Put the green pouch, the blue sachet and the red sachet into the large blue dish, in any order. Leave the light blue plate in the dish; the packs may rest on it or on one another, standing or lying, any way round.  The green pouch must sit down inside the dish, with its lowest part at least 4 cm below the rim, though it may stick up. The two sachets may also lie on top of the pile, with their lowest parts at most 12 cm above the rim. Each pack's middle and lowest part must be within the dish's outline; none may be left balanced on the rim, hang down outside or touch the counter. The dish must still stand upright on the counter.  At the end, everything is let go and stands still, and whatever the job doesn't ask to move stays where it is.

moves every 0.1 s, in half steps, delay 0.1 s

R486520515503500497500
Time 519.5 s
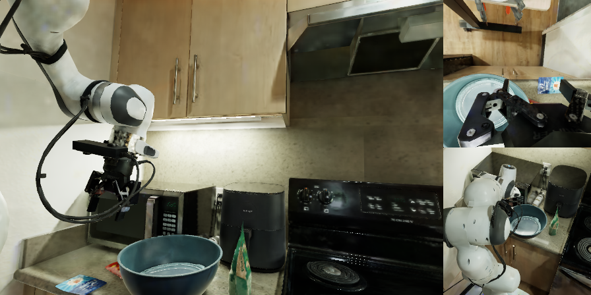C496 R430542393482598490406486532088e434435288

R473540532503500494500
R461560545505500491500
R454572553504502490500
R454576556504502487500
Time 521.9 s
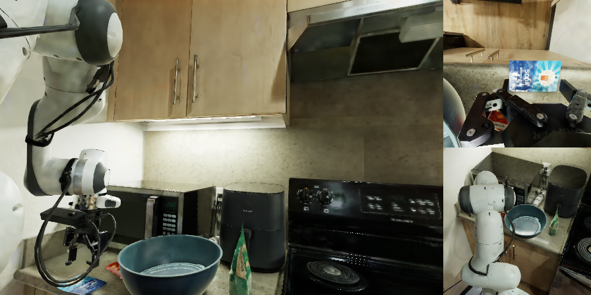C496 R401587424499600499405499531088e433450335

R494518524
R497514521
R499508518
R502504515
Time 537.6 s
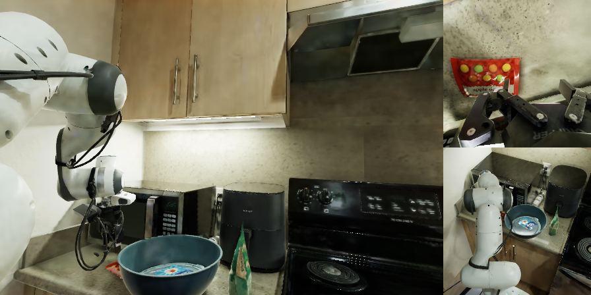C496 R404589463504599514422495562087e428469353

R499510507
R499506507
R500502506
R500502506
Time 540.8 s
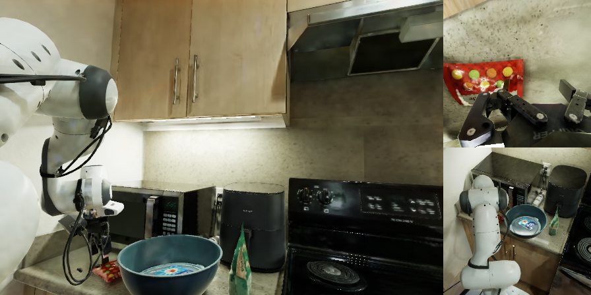C496 R400595458507598516423495564087e425468352

R569472431489496498500
R547478440490496499500
R535480445490496499500
R531480449493496499500
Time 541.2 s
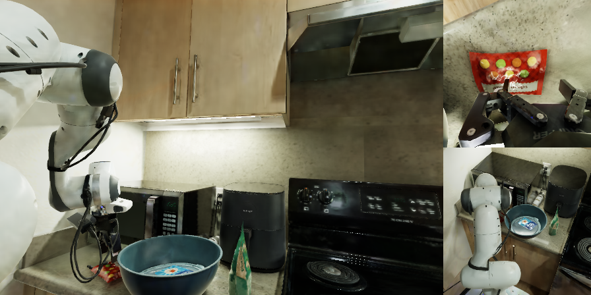C496 R407593454508599514423497564087e427464350

R529480454493496499500
R531480455493496499500
R528482458493496499500
R527482459494496500500
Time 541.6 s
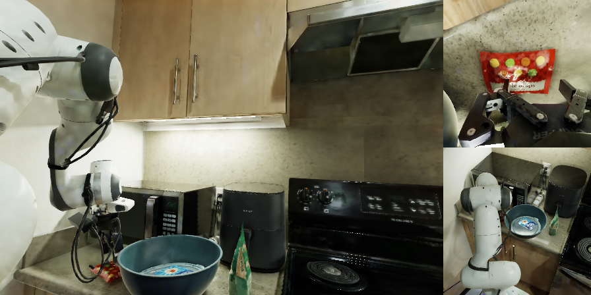C496 R410592452509599513424498565087e428463348

R527482459493496502500
R527482462493494502500
R521484465494494500500
R514486467494496500500
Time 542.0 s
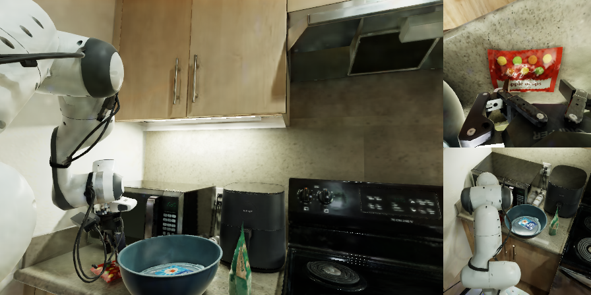C496 R413592451510599513423499564087e429462347

R507486469494496500500
R506488470496496502500
R506486470496496502500
R506486470496496502500
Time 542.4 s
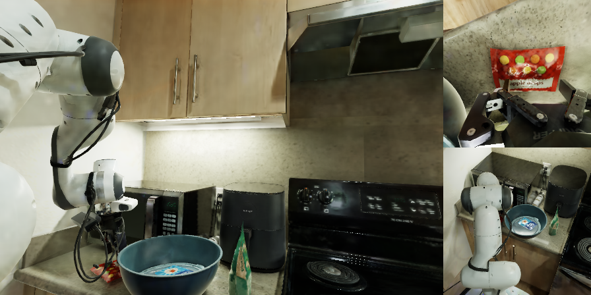C496 R413591449510599512423500564087e429460346

R505488474496496502500
R504490481
R500494489
R497498494
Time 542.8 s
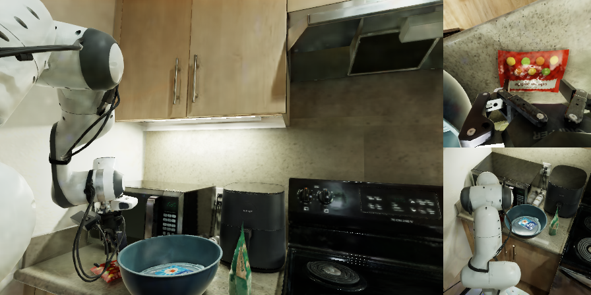C496 R414590447509599512422500563087e430459345

R496502499
R497504500
R497504503
R499504504
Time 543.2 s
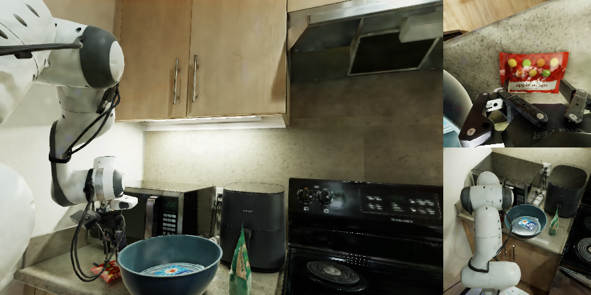C496 R414590446509599511422500563087e430459345

R499504504
R500502506
R500502506
R500502506
R500502506
R502532510
R502560513
R502568515
R504566520
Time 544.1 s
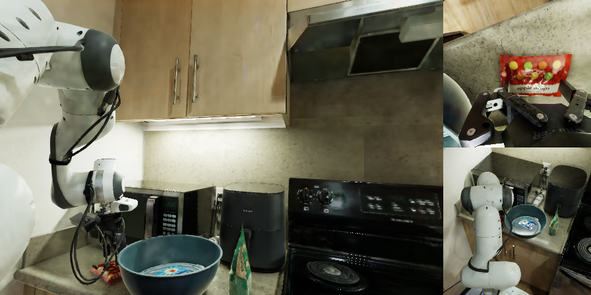C496 R414594445509599508422502563087e430460346

R502548524
R504530525506498500500
R504514523506498500460
R502506521508498500460
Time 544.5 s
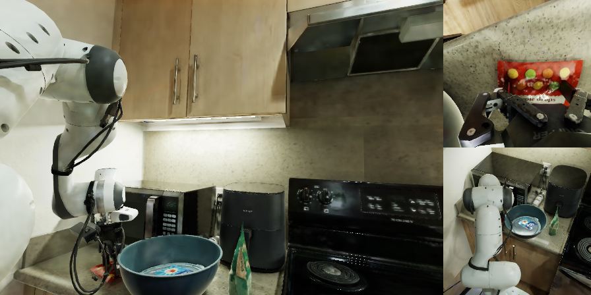C496 R414600446509599507422502563078e430464350

R502504518508498500460
R502504515507498498460
R503504514506498500460
R503506511506498500460
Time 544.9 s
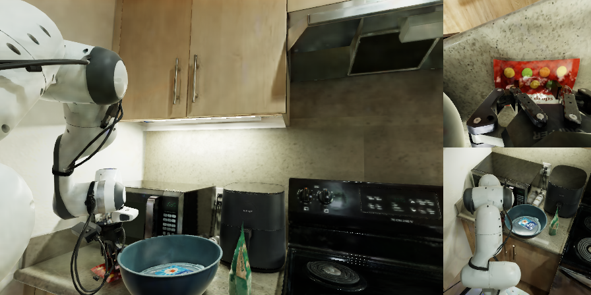C496 R414600447508599509422501563057e430464350

R503506508504498498460
R502506504503498497460
R501508501
R500506500
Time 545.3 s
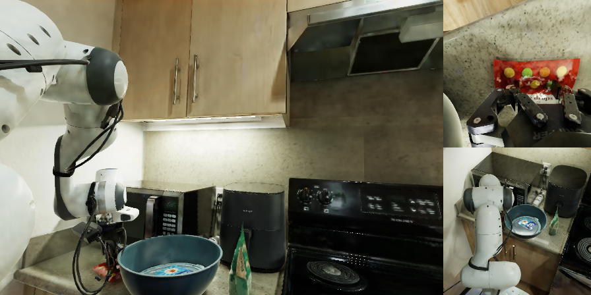C496 R415600448508599511421500562057e430465350

R499506499
R499506499
R499482499
R499460499
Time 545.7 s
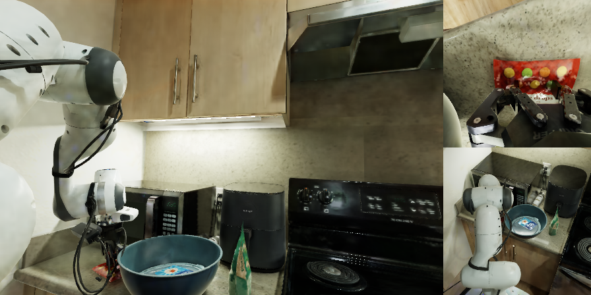C496 R415600449509599511421500561057e429464350

R499438499
R500416497
R501422493
R501434484
R501452479494502500490
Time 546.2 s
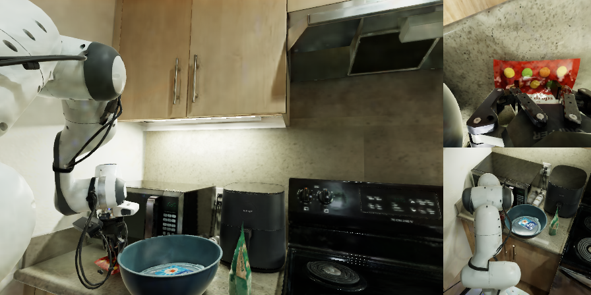C496 R415594451509599514421499562057e429463348

R500466476493502502490
R499472475493502502490
R499472475493502502490
R498472476493502502490
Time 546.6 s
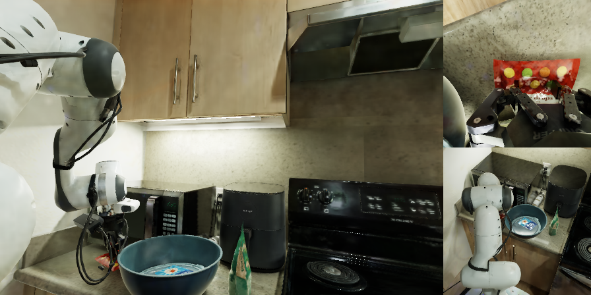C496 R415592450510599512422500562057e430461347

R498478482
R499486486
R501496493
R503504497
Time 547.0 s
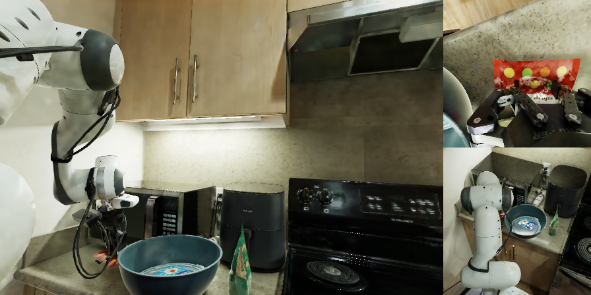C496 R414589448509599510422501563057e430459345

R501506501
R500506506
R499504507
R496504507
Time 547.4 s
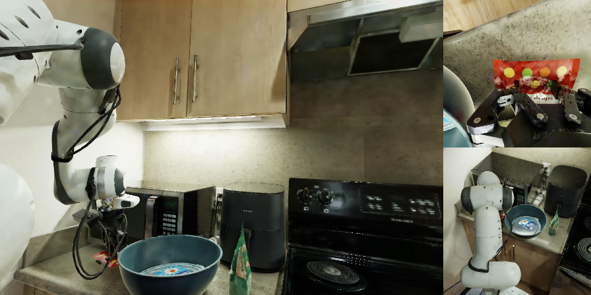C496 R415589447509599510422501562057e430458344

R496504507
R499504507
R499504507
R499504507
R487460496
R475416485
R465374473
R462344459
R467332448
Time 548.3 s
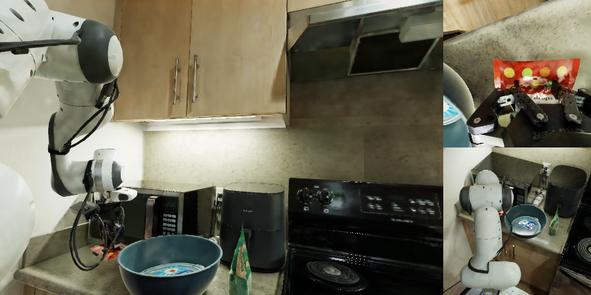C496 R409574447507599511422499562057e430453338

R474332437
R509366435
R543400436
R576444442499498499490
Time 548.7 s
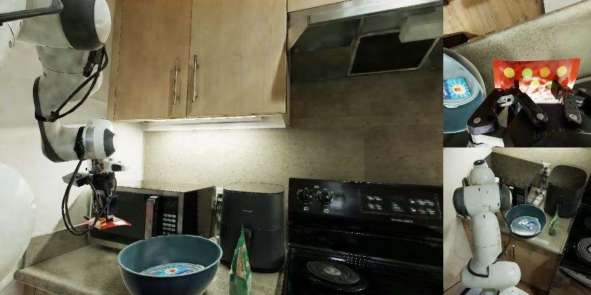C496 R407555442508599512422499562057e431446328

R597474451
R606492456
R606498462
R599498466501498499490
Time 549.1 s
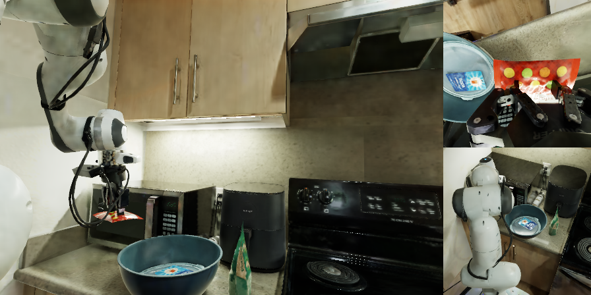C496 R423553437508599509421501561057e434442321

R595494471
R592494471
R592492471
R594492472504496501490
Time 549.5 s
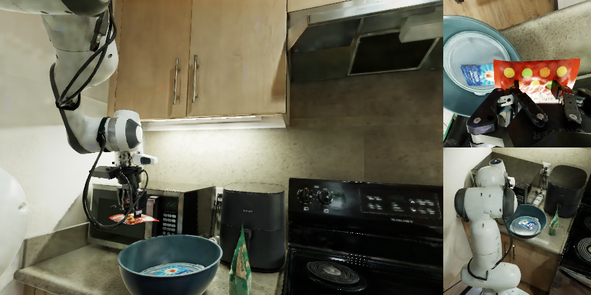C496 R438553434508599509420501561057e437441319

R594492472
R592492474
R592492474
R591498475506498500490
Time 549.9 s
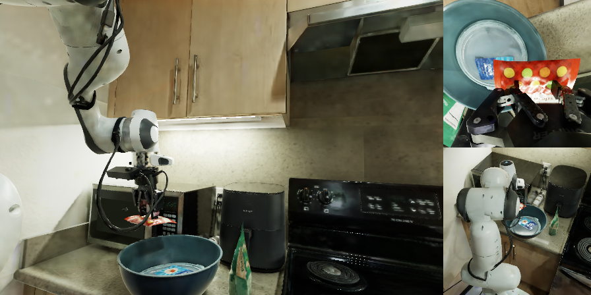C496 R450553432508599509420501560057e439440317

R590502477506498500490
R583520478506496500490
R574538479
R557560482
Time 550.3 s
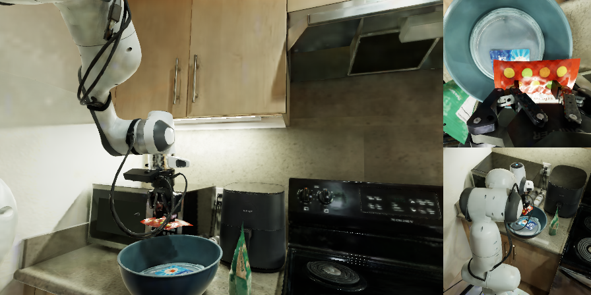C496 R465556429507599510419500558057e442441317

R543576488
R532590495
R528594499
R526590502
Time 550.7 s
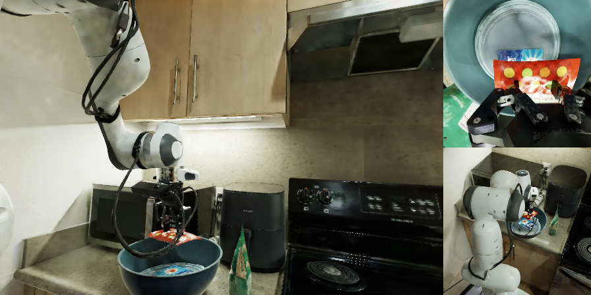C496 R469569427507599510419500558057e444443322

R526578502
R523564502504498498490
R517540502
R514530502
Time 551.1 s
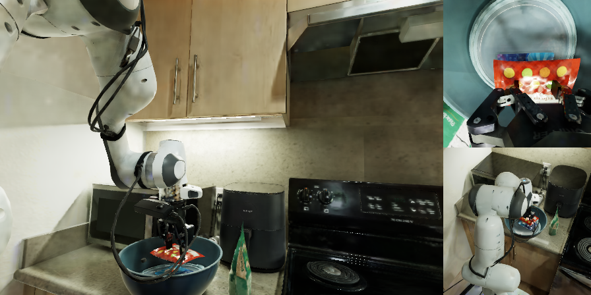C496 R472579427507599510418500557057e445446327

R513524501
R513522501
R513522501
R511522500
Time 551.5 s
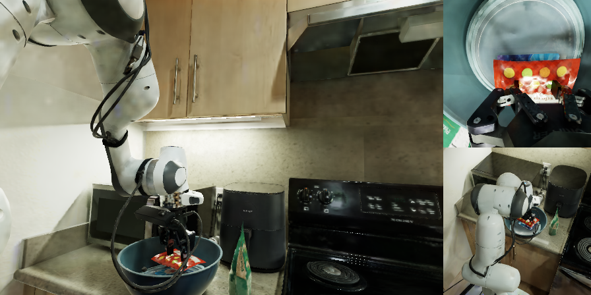C496 R472582427507599510418500557057e446447329

R511522500
R511520500
R511518500
R511512500504500498520
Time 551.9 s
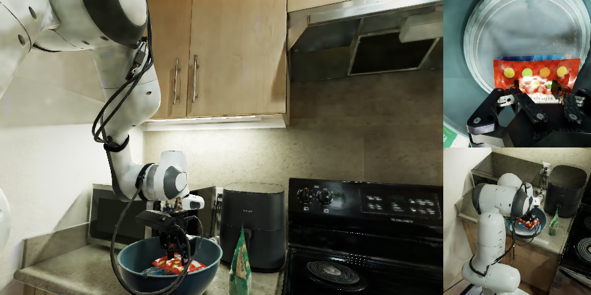C496 R473585427507599510418500557057e446448331

R511506500504500498520
R508504500504500498520
R508502500501500499513
R507502498
